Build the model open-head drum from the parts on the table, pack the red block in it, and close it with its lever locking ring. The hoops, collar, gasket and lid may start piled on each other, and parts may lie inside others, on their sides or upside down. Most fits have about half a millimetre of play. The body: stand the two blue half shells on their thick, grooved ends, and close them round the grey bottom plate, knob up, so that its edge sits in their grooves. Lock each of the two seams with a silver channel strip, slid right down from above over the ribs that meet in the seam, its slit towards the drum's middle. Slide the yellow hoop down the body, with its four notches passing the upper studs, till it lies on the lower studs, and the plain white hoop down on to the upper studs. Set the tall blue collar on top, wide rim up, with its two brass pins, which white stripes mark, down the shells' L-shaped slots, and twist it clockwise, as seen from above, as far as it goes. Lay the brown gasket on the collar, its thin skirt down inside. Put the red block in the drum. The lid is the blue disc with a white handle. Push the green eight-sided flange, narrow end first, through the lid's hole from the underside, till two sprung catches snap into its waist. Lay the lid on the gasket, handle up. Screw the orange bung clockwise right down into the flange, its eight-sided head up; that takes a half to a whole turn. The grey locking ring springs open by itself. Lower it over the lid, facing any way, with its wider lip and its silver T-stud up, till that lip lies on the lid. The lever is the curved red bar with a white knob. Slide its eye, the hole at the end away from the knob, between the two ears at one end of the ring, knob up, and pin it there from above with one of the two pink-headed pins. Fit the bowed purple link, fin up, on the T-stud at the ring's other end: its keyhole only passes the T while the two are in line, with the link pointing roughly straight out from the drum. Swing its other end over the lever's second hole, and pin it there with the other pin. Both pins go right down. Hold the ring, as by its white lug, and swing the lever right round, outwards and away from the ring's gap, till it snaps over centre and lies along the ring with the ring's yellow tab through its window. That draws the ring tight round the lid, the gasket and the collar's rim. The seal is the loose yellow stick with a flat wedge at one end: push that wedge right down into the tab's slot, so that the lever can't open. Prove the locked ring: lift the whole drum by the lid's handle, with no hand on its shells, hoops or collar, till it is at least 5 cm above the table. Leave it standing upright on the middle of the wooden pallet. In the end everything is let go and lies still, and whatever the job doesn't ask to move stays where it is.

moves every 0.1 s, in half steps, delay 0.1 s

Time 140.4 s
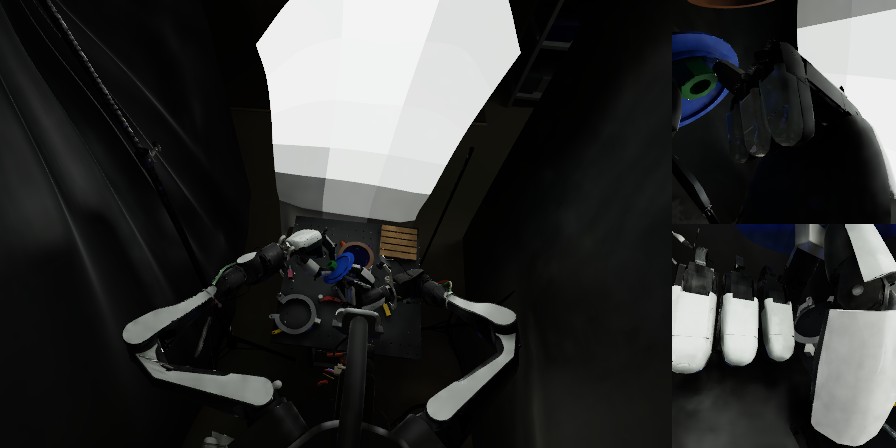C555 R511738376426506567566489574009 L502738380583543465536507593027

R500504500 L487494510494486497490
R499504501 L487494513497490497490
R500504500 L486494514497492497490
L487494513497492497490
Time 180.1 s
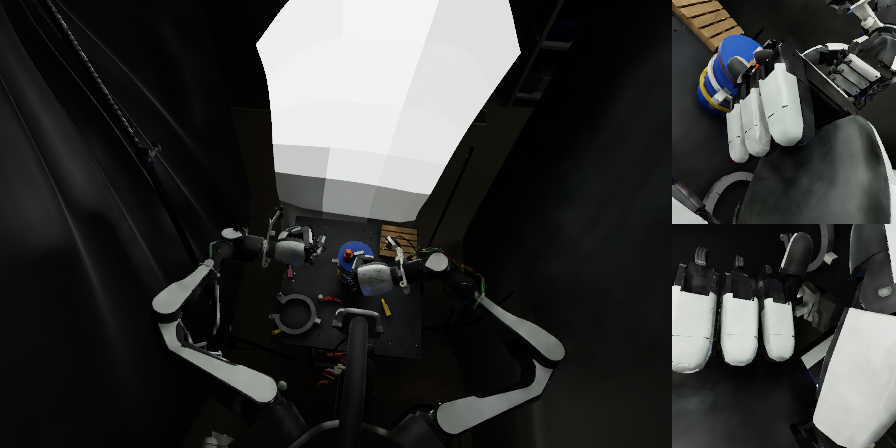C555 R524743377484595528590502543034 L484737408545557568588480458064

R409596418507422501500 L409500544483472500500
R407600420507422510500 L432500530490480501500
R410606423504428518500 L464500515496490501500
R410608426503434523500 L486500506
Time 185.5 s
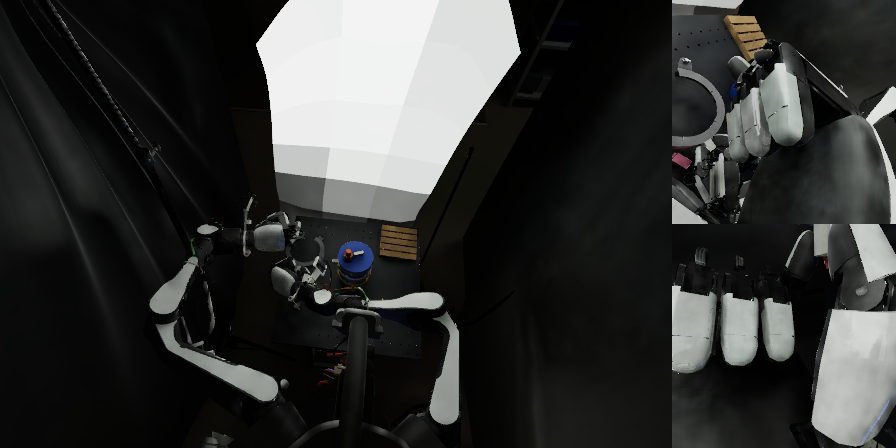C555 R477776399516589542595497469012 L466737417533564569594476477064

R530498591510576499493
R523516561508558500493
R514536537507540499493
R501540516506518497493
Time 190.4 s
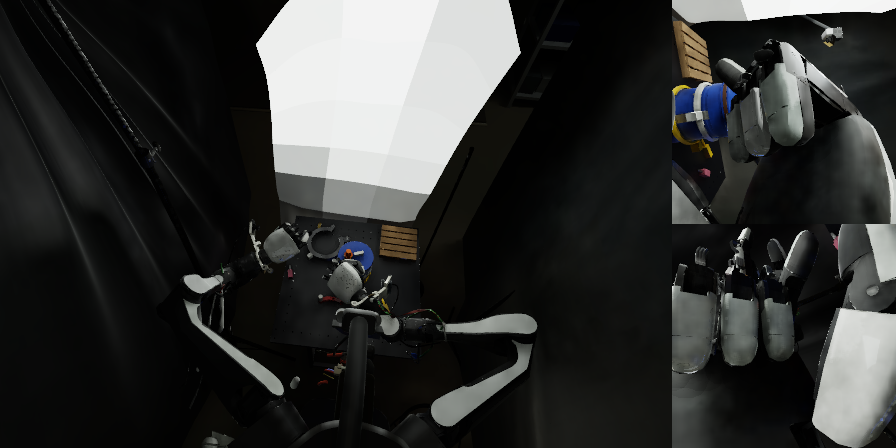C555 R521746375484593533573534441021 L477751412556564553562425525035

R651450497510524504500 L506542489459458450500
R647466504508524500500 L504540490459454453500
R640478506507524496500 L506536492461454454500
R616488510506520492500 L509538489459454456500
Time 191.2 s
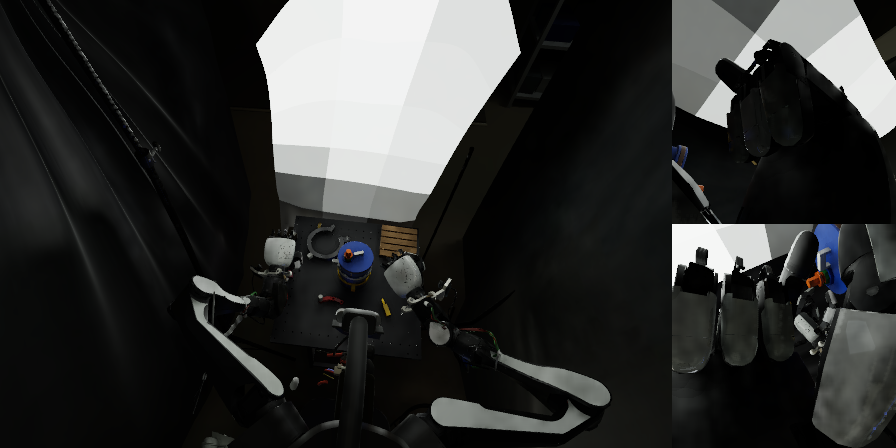C555 R558736375489590543559541431021 L474765411554559560477441578035

L534528486449456463500
L538524496447460468500
L537524506444460474500
L534530520455472480500
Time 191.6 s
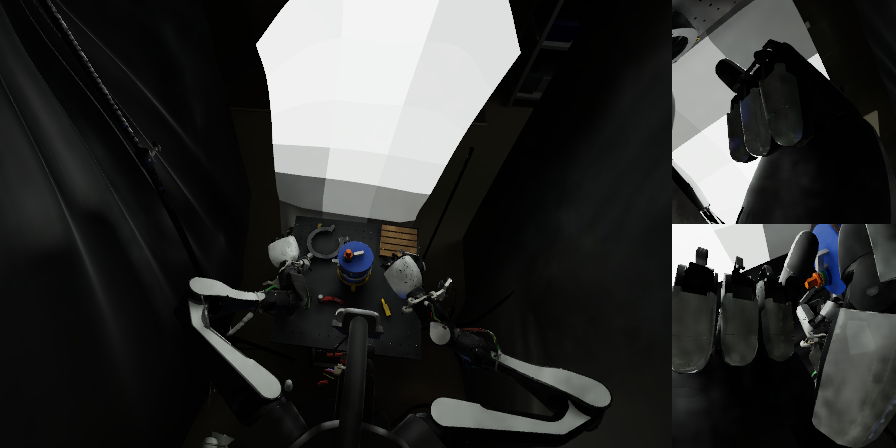C555 R558737375489590542560540431021 L477772409548570553442480579035

L527540533468480487500
L517542528483490497500
L514538520496496499500
L511522509
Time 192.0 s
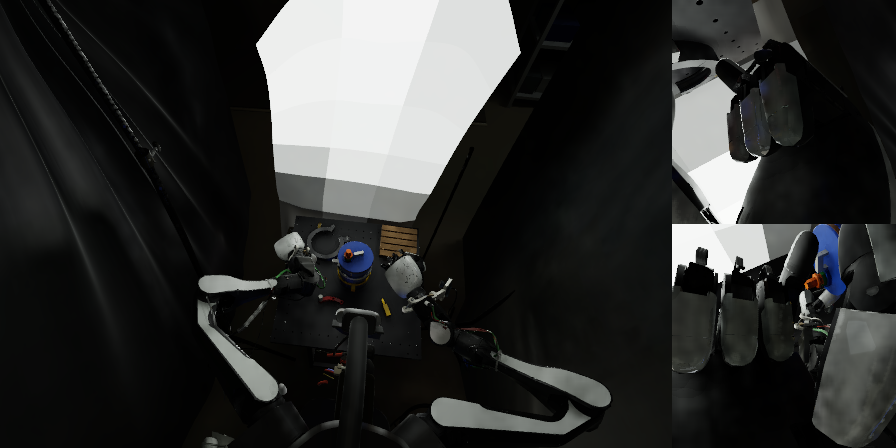C555 R558737375489590542560540430021 L481779414547576545431499573035

L506512500
hold
hold
hold
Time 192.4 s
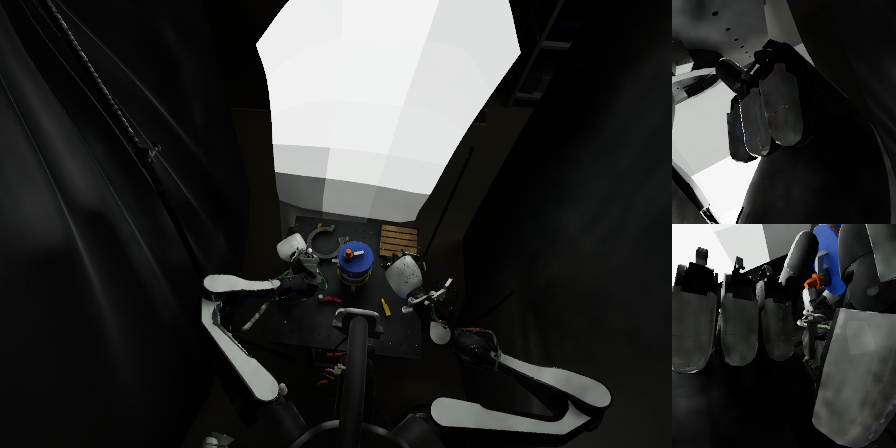C555 R558737375489590542560540430021 L482782414547576544432500573035

hold
R500500500500500500540 L504508504
R500500500500500500540 L506520506
R500500500500500500538 L508526506
R500500500500500500524 L510528504
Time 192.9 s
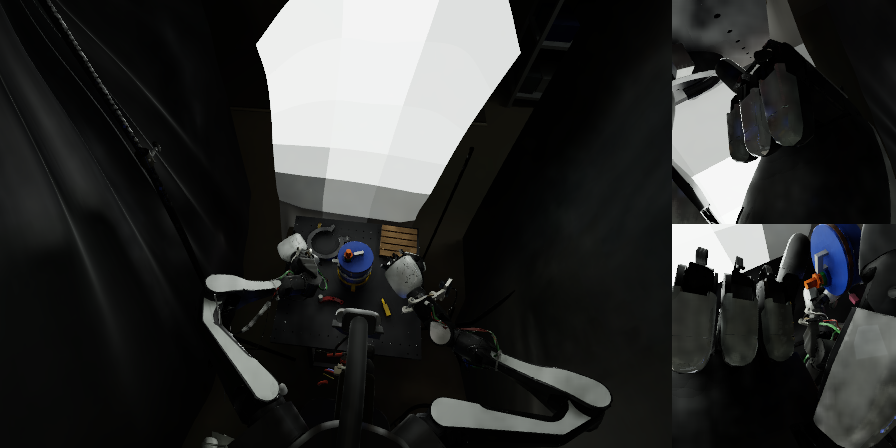C555 R558737375489590542560540430047 L483783414547576545432500573035

R500500500500500500515 L510522504
R500500500500500500509 L506516503
R500500500500500500507 L504508501
R500500500500500500506 L501504501
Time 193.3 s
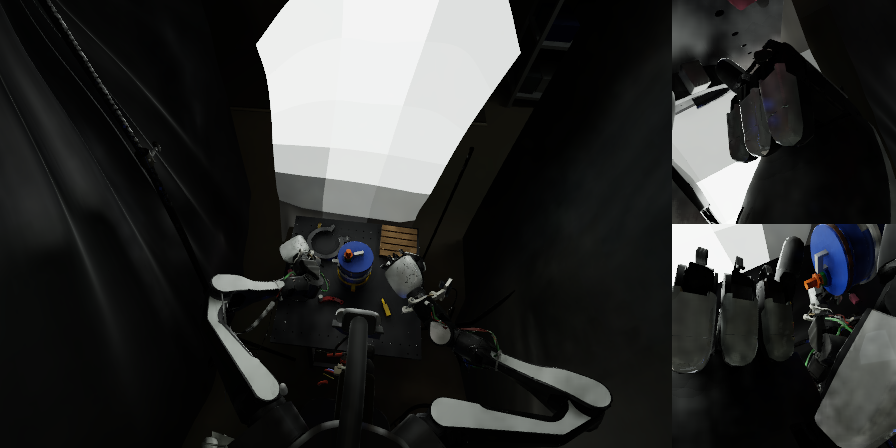C555 R558737375489590542560540430062 L484787415548576544432500573035

R500500500500500500505
hold
L500502500499500501467
L500502500499500501467
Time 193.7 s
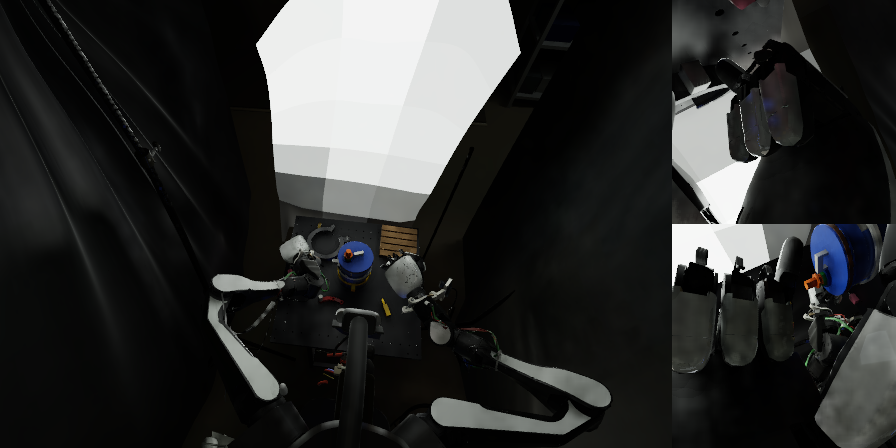C555 R558737375489590542560540430063 L484787415548576544432500573029

L500500500500500500480
L500500500500500500493
L499500499500500500493
L500500500500500500493
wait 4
L500474500
L501448499
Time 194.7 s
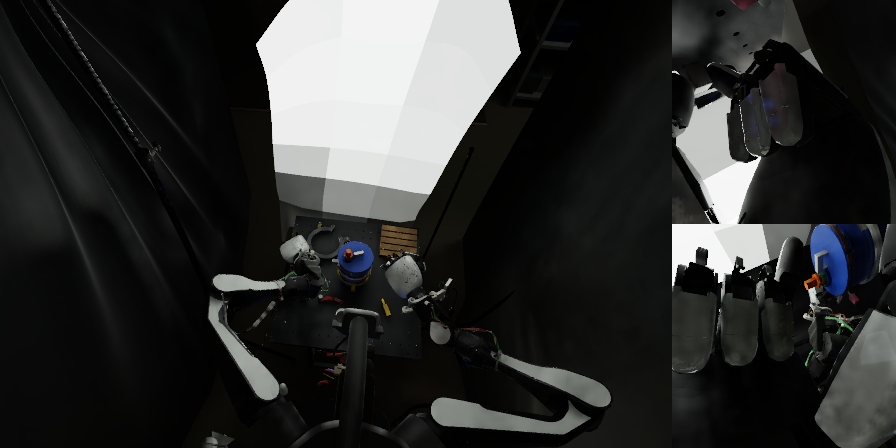C555 R558737375489590542560540430063 L484787415547576544432500574011

L501408507504508496493
L501380518510516490494
L503360528517526486494
L504354533523534483494
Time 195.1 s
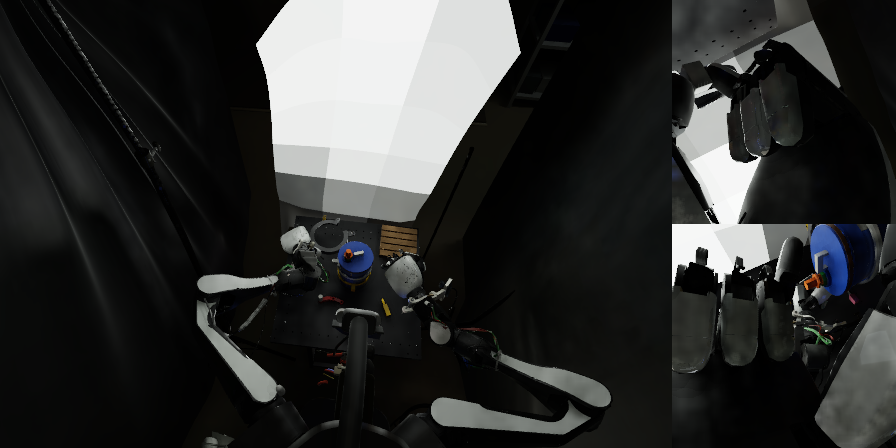C555 R558737375489590542560540430063 L487771416553574540440500580011

L511356531527542482494
L518360527528548483494
L524364519530554490494
L528368514531560492494
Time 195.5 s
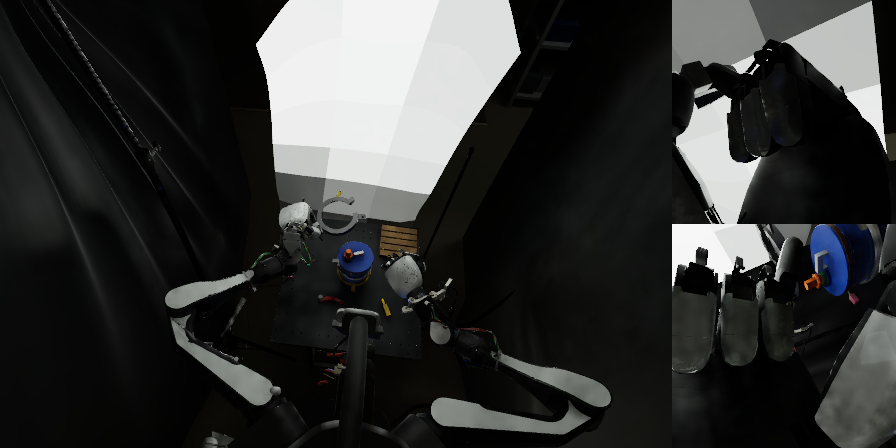C555 R558737375489590542560540430063 L492744422572561533466490593011

L530394502527566499494
L526420495521568507494
L520458489511568517494
L520484486504570524494
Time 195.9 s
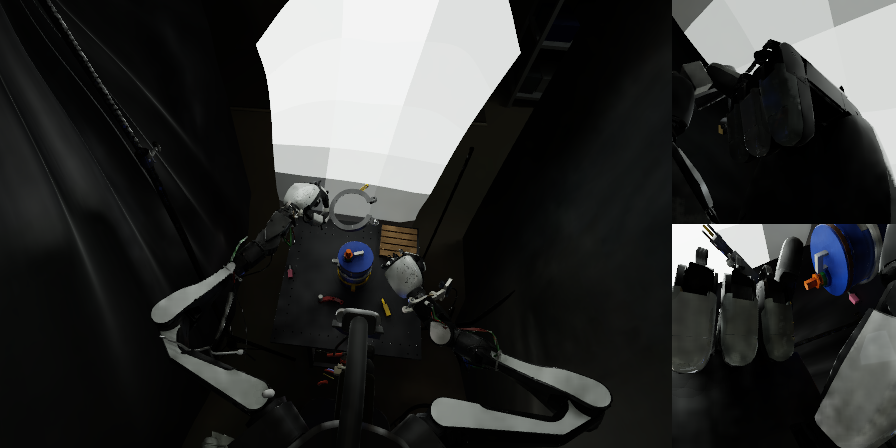C555 R558737375489590542560540430063 L499725420580559507512473596011

L521512482493570530494
L526524480486568531494
L540540478483568531494
L557546475480568528494
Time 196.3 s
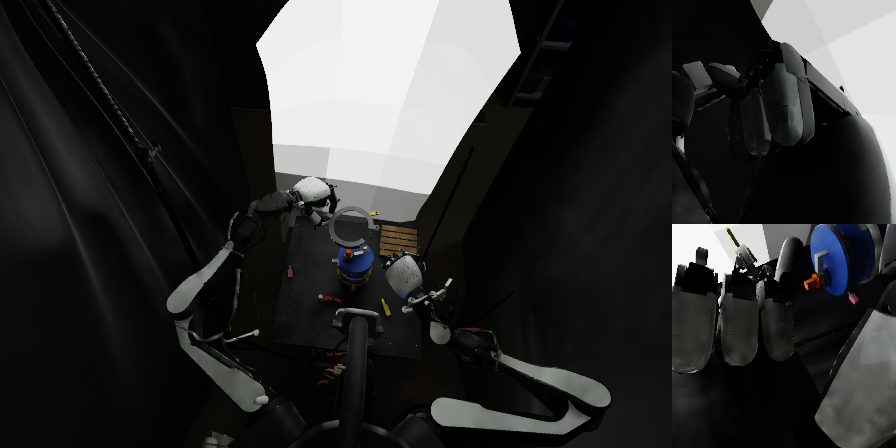C555 R558737375489590542560540430063 L501729416560574471558484580011

L561558477483550517494
L561562482489532508494
L534566492494514503494
L516560499
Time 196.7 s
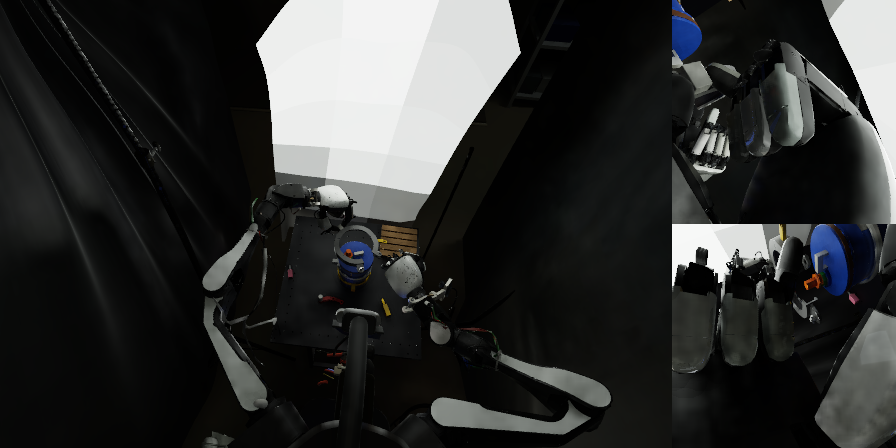C555 R558737375489590542560540430063 L511740412539577449581498559011

L503548503
L499536504
L501522501
L504514499
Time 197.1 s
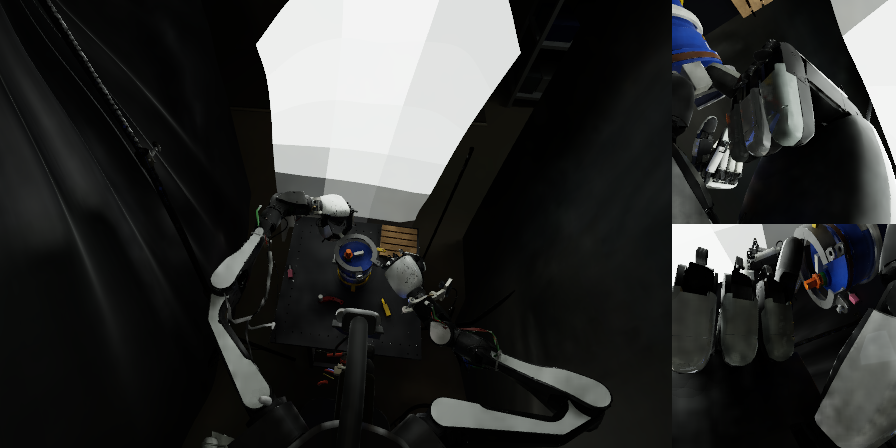C555 R558737375489590542560540430063 L510750412538577448581499558011

L506506500
L504500501
L504496501
L503496500
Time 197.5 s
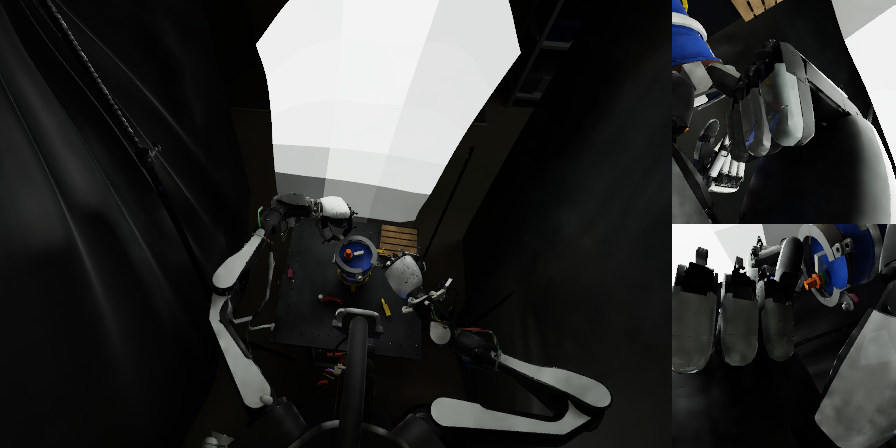C555 R558737375489590542560540430063 L511752412538576448581499558011

L503496500
hold
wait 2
L501500501499500501494
hold
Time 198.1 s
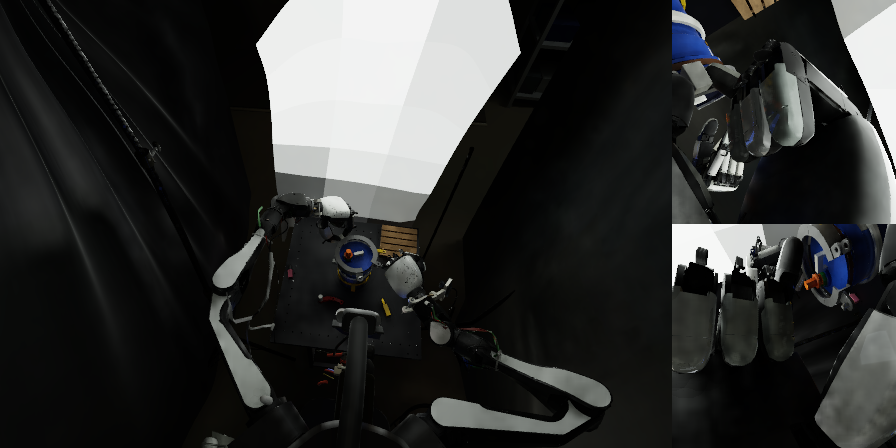C555 R558737375489590542560540430063 L511751412539576448581499558011

L499508501
L499514501
L497516500
L499518499500500503494
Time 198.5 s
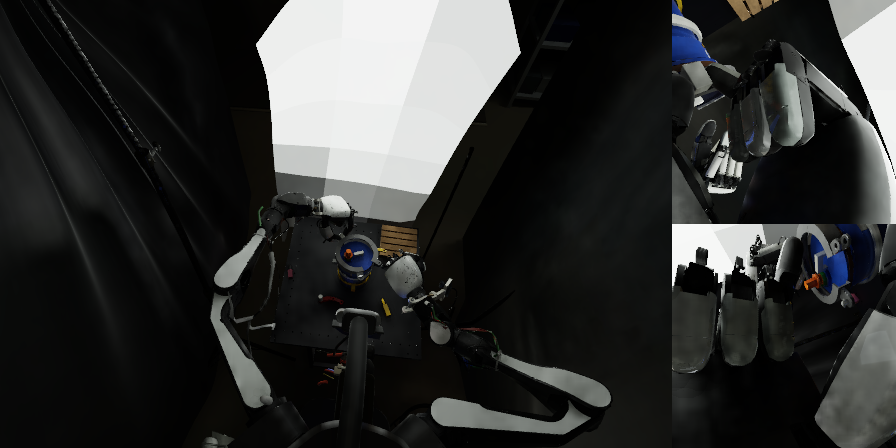C555 R558737375489590542560540430063 L511752413539576448581499559011

L500518500
L500518500
L501518499
L499514499
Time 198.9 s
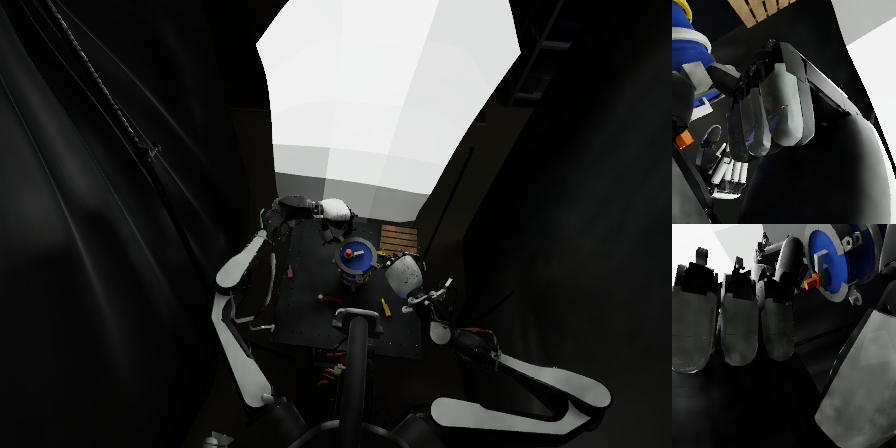C555 R558737375489590542560540430063 L511756413538577448581500558011

L499508499
L497506500
L499504501
hold
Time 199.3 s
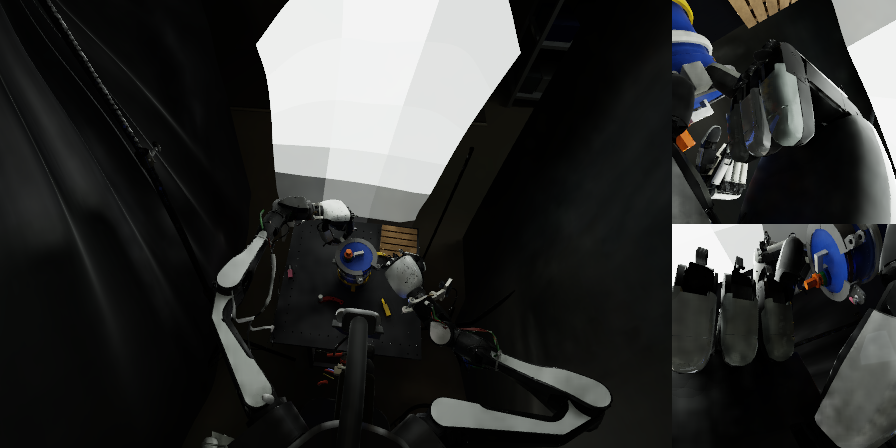C555 R558737375489590542560540430063 L511756413538576448581499558011

hold
L497504500
hold
L497502500499500501522
L499500499499500501522
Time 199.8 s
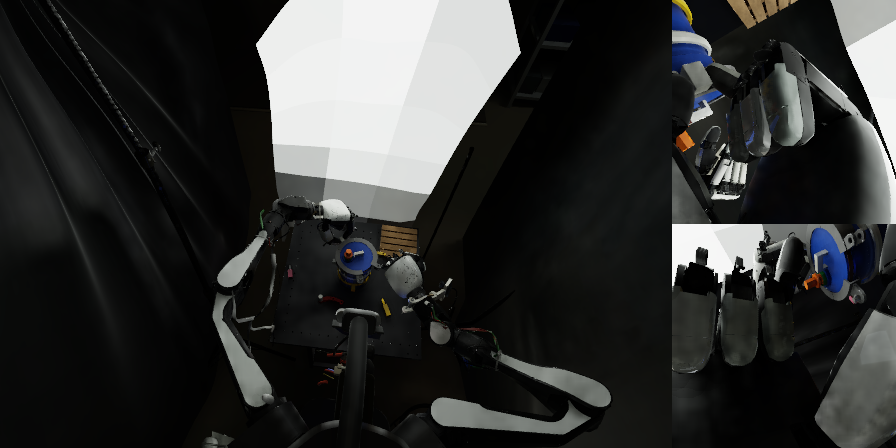C555 R558737375489590542560540430063 L511756413539576448581499559011

L500500500500500500517
L500500500500500500510
L500500500500500500507
L500500500500500500506
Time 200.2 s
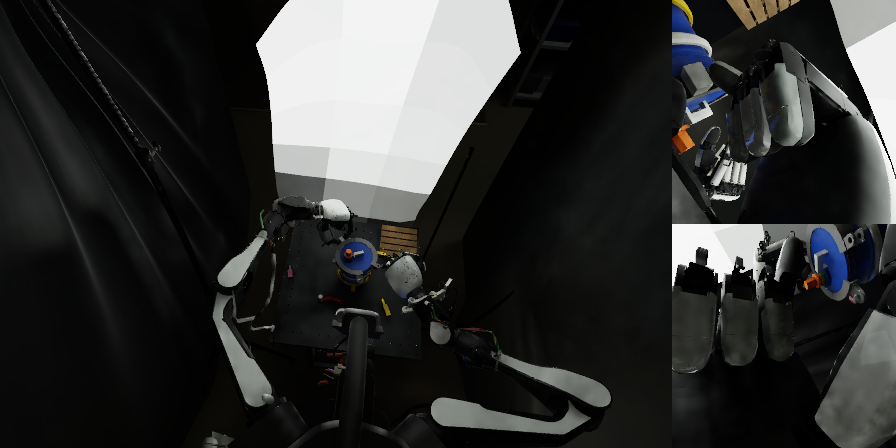C555 R558737375489590542560540430063 L511756413538576447581500559020

L500500500500500500505
R470494493499498507463 L496474507500500500540
R442490484496498516463 L489450514500502500540
R398490474490496521473 L498422510514512489539
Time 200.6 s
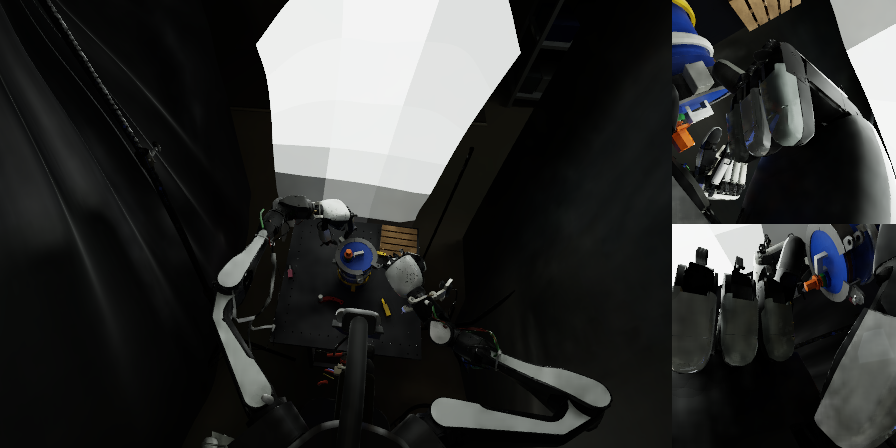C555 R558736375489590542558540429050 L510755413537576447581501558036

R366494466483492522490 L510412499524522479525
R352512466474494517500 L516434487526524480516
R350528467469496505500 L516456485526522483510
R356548473466504488500 L509480489514514492507
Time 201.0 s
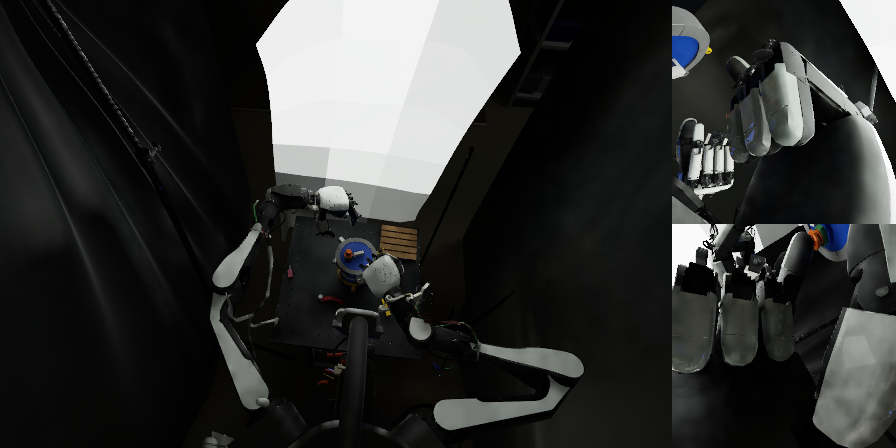C555 R539738371481593531553536423032 L512740414540580455587483547061

R362560482465510476500 L500494492503506497506
R363576492465524464500 L499500499500500500505
R357590494464536457500 L500500500500500500505
R354606500469554457500 L499500501500500500505
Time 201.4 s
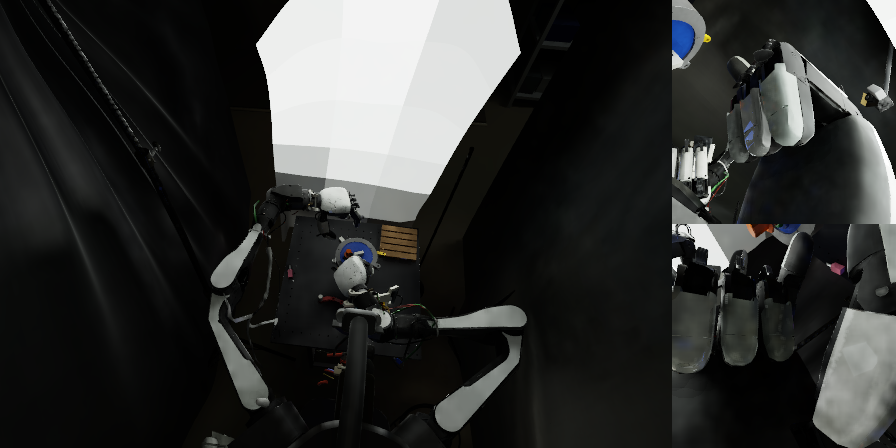C555 R523746370492599515548517414032 L513739412540580456589479541063

R347622501474568459500 L499500501500500500505
R366642506481576463500
R381660507488582470500
R408654501493568476500
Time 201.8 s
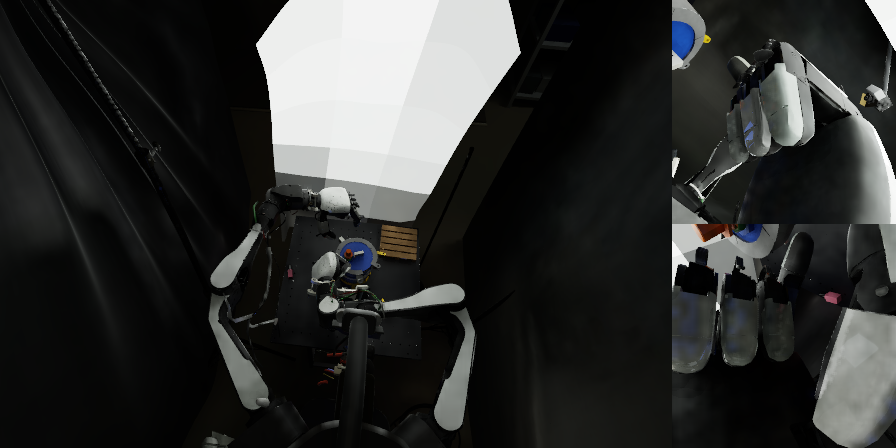C555 R510758376508599506526504403032 L513739412540580456588479542064

R435642494497552483500
R458610485499532490500
R479574484499512493500
R490530490
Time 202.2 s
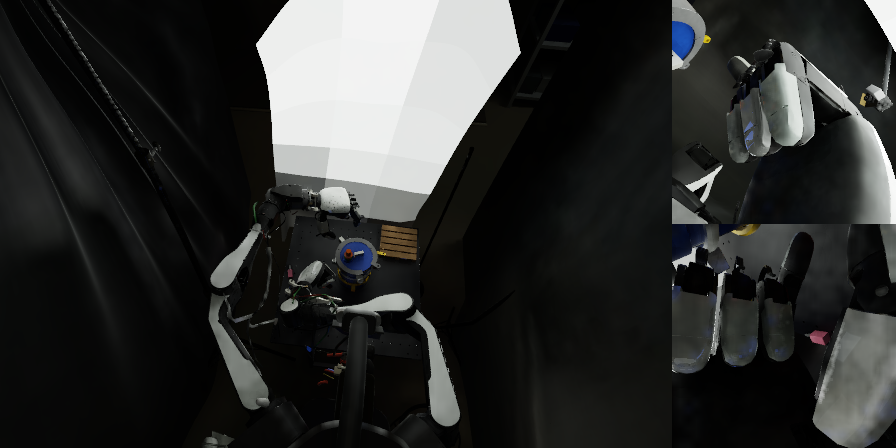C555 R502780375517599499499499400032 L513739412540580456588479542064

R493504501
R496494504
R499496501
R497498500
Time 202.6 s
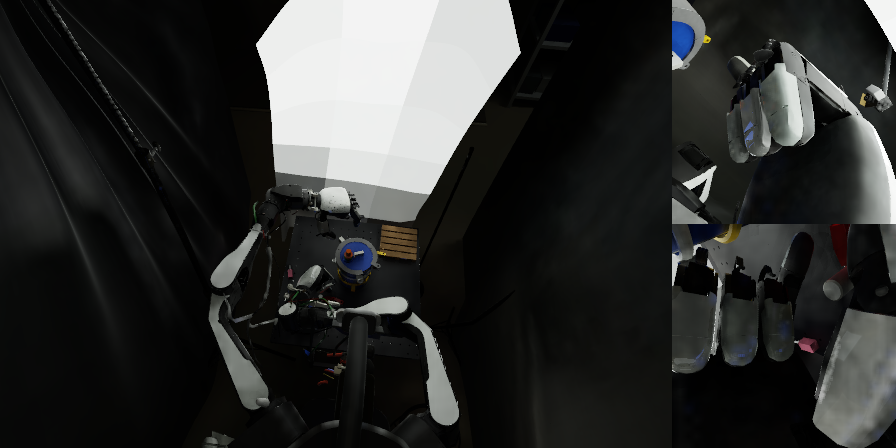C555 R502783375518598499499499400032 L513739412540580456588479542064

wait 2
R499506501
R499514504
R500524503
R501528501
R504526496
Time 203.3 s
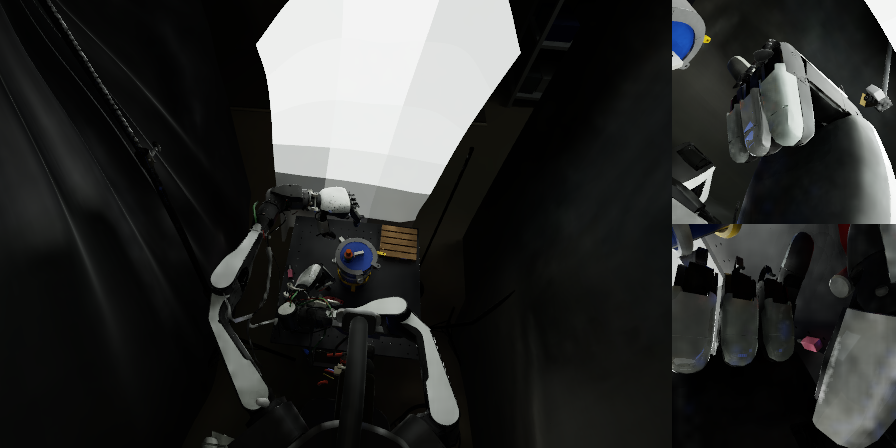C555 R501784377518598501499501400031 L513739412540580456588479542064

R504522496
R501512499
R500506500
hold
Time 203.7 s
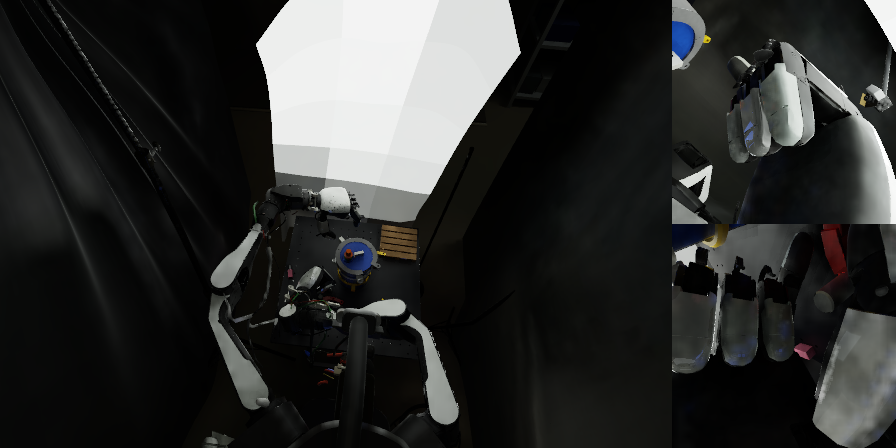C555 R502787376518598500499500400031 L513739412540580456588479542064

hold
R500502500499500501470
R500502500499500501470
R501502499500500500482
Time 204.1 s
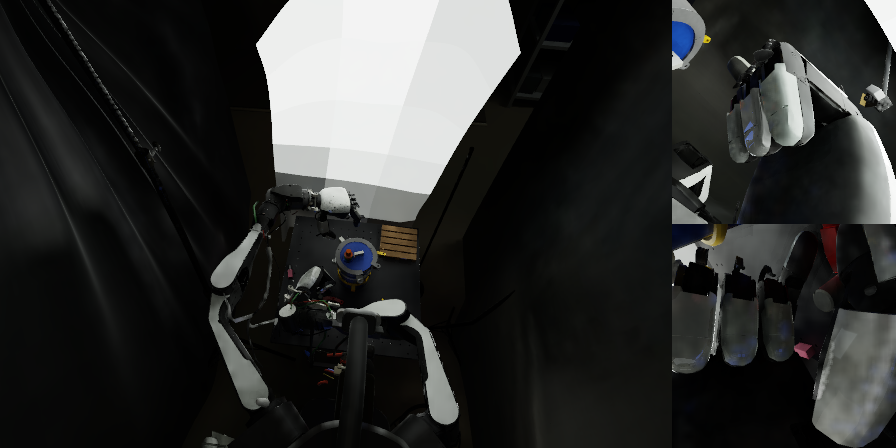C555 R501787376518598500499500400015 L513739412540580456588479542064

R501500499500500500494
R501500499500500500494
R501502499500500500494
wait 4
R500474503
R500446503
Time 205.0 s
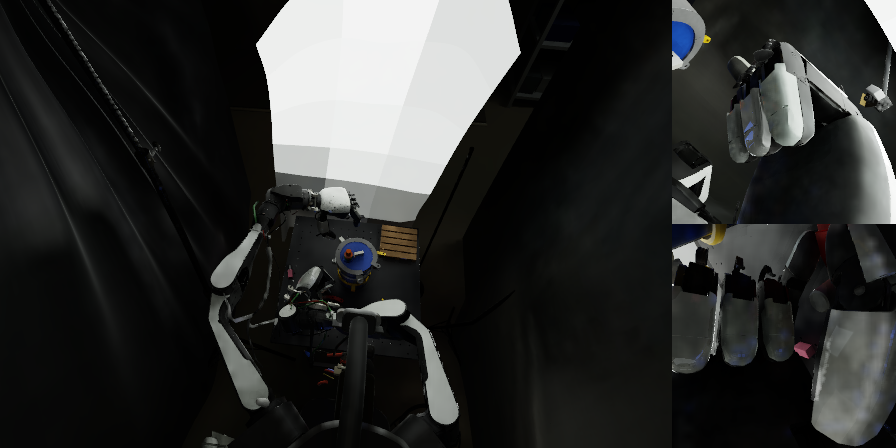C555 R501787376518598500499500400010 L513739412540580456588479542064

R496446487490480507494
R490448479486458514494
R512478461479442518494
R534498449474436517494
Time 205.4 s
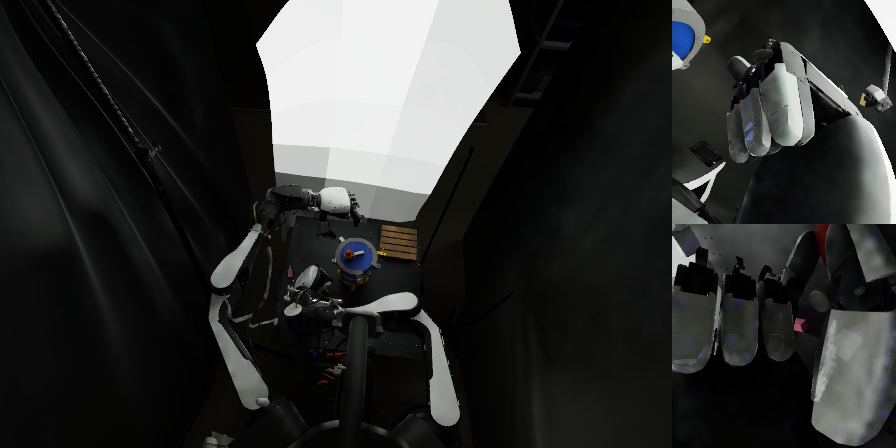C555 R499779372513599496518493402010 L513739412540580456588479542064

R564502443476434515494
R581492446481434515494
R599470456494432517494
R611454464503434517494
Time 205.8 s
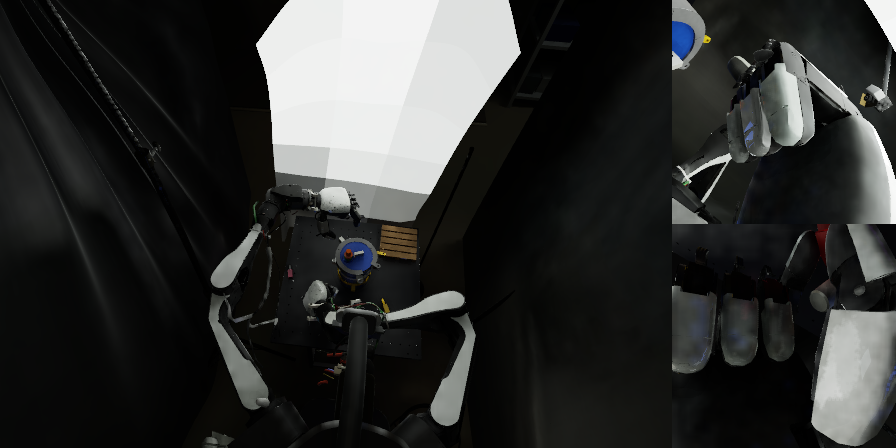C555 R507779361508599486562484423010 L513739412540580456588479542064

R618436486517436514494
R622424501525438514494
R626416525537440512494
R631412545544442508494
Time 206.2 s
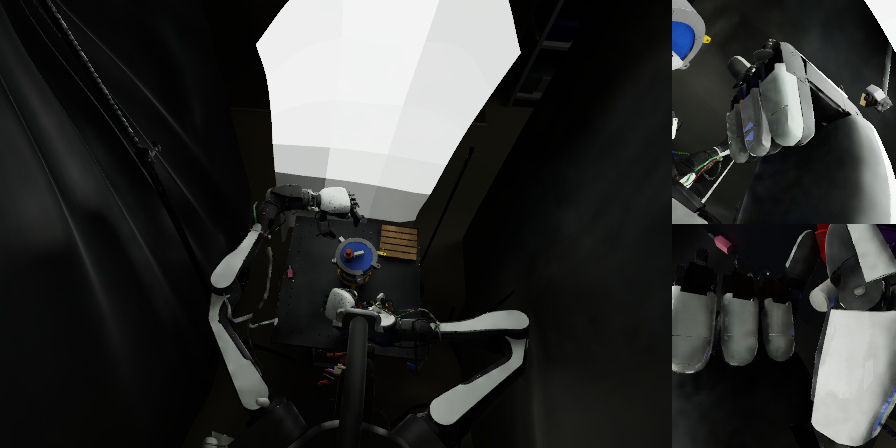C555 R521770358503600496587495452010 L513739412540580456588479542064

R634414556547444505494
R634418559547446505494
R627436552540442503494
R620452545530438505494
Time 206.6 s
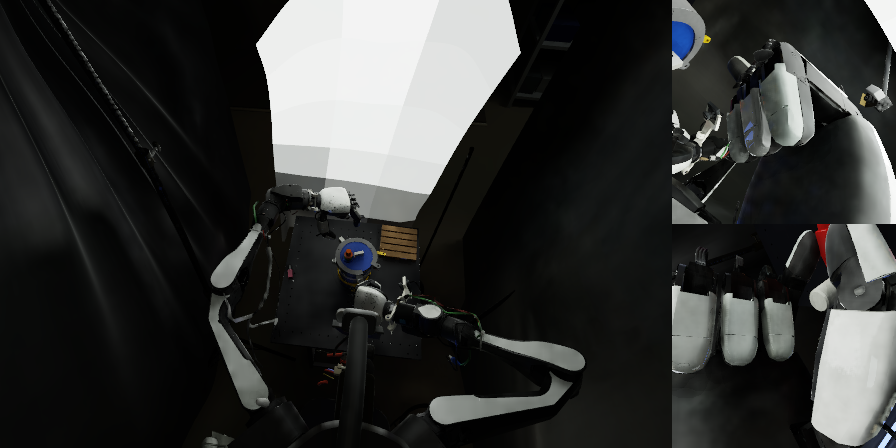C555 R536758365496598519598507484010 L513739412540580456588479542064

R583476536517438506494
R546494527506436509494
R511506526501458507494
R483512525501480504494
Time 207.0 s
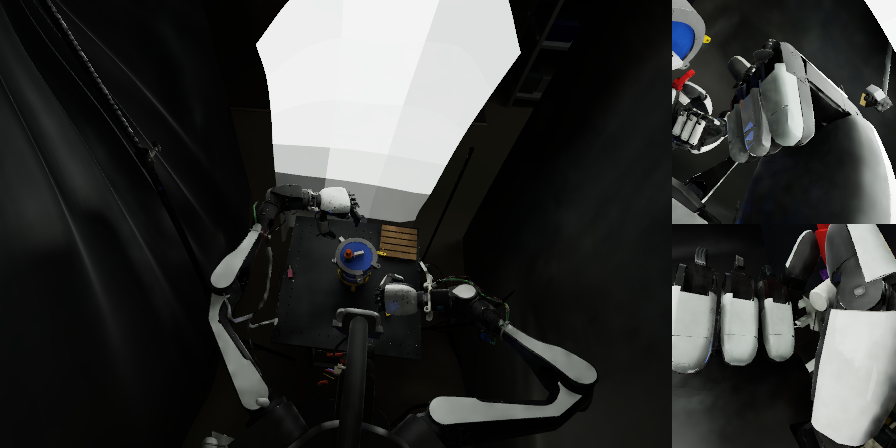C555 R549756370486596524598510518010 L513739412540580456588479542064

R473508518500494503494
R474504508
R486500506
R494498506
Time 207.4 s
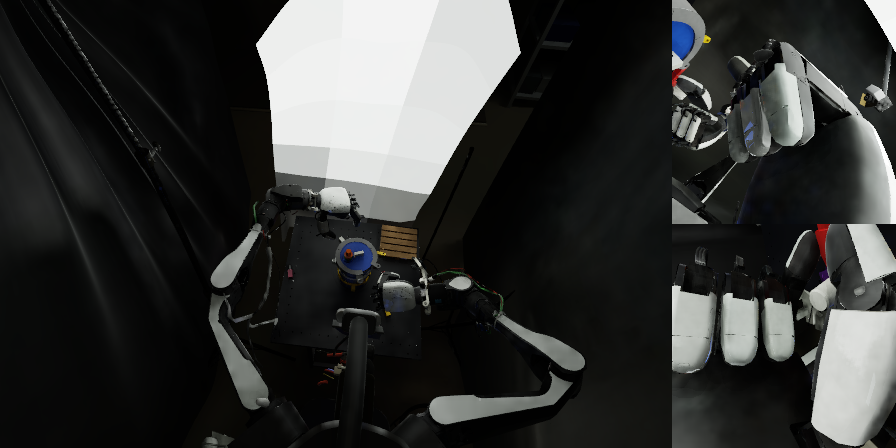C555 R545757372483596523596511524010 L513739412540580456588479542064

R499498507
R500496506
R499496504
hold
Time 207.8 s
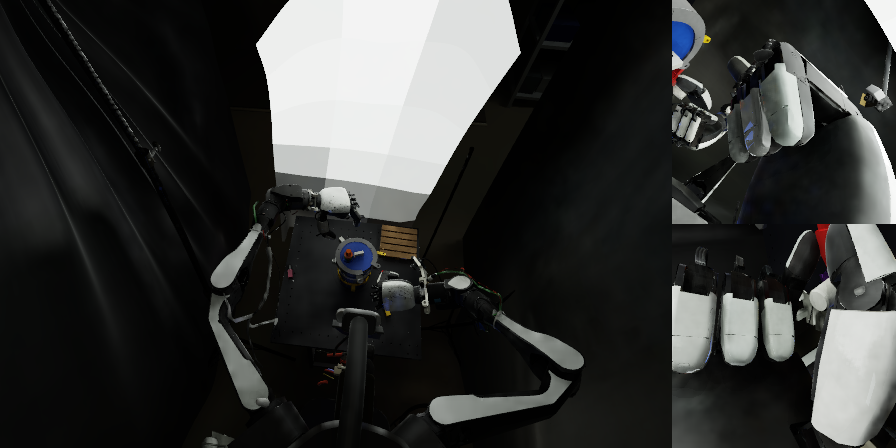C555 R545757373483596523596511524010 L513739412540580456588479542064

hold
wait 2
R500498506500500497494
R500496511499502496494
R500494514
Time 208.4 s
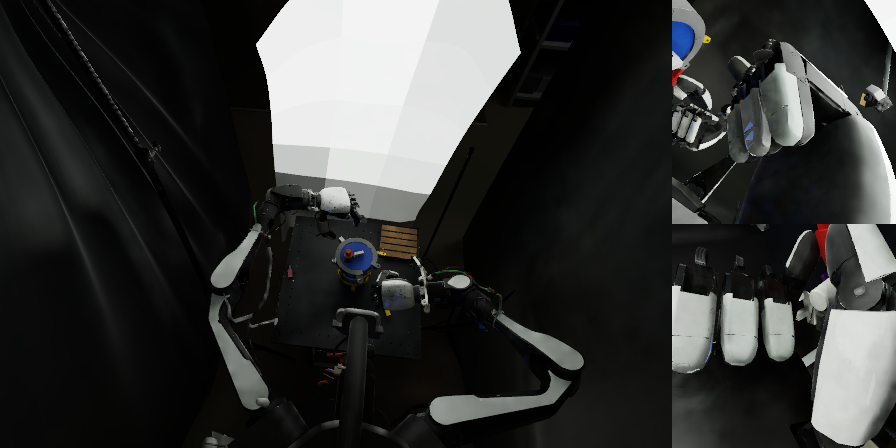C555 R545757373484596522597511524010 L513739412540580456588479542064

R498496510
hold
hold
hold
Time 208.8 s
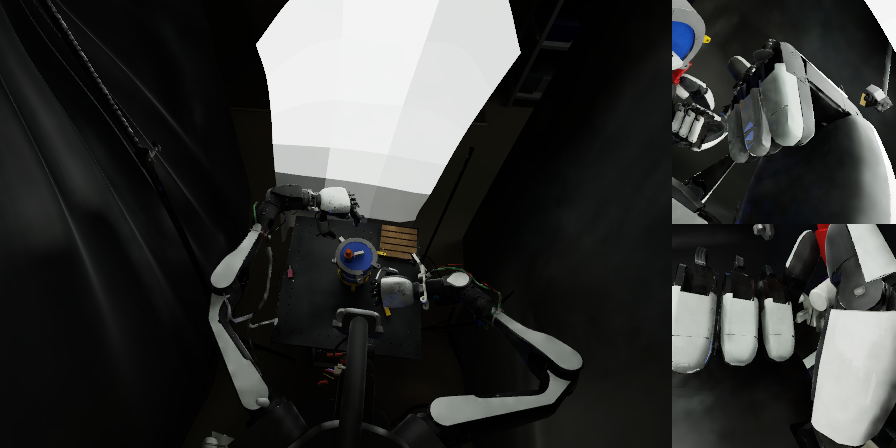C555 R544756375485596523597510523010 L513739412540580456588479542064

hold
R497500500500498497494
R496500501
R493498504
R494500503
R497504503
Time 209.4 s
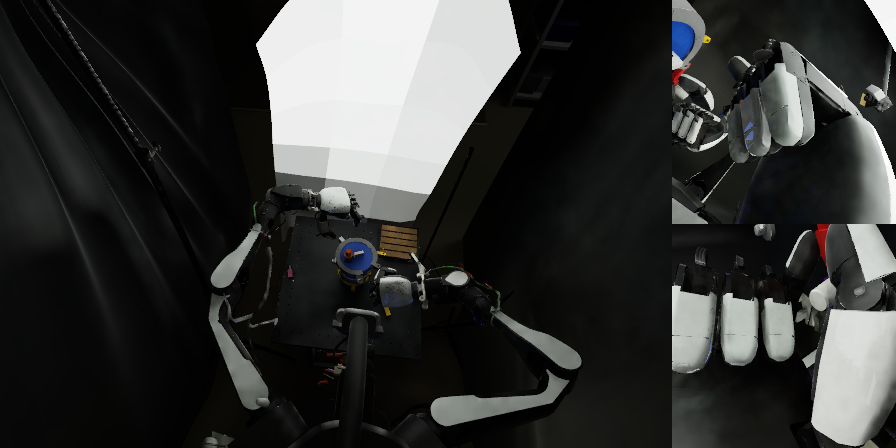C555 R544756375485596523597509524010 L513739412540580456588479542064

R497508500
R497508500
R497506500
R496502501
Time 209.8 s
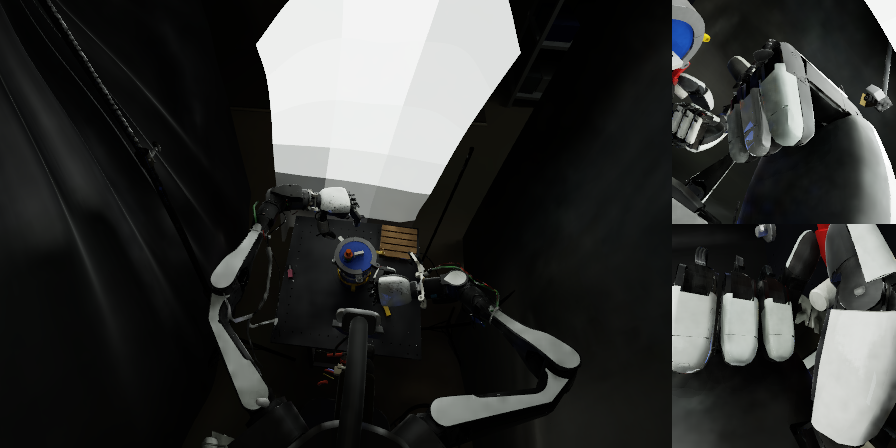C555 R543756376485596524597509524010 L513739412540580456588479542064

R496498504497500497494
R494494506490500487494
R493490504485500479494
R484484513496496487494
